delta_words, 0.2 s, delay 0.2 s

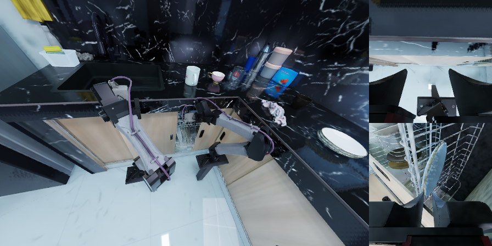R 186 534 591, -13 67 73, -18 -74 64, 17. L -253 404 407, -20 56 80, 97 -1 24, 87. Camera 335, 8 72 69, 99 -11 0

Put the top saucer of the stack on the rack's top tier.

R left 4 up 11 near 17 cw 1 close 2 L right 0 tipaway 0
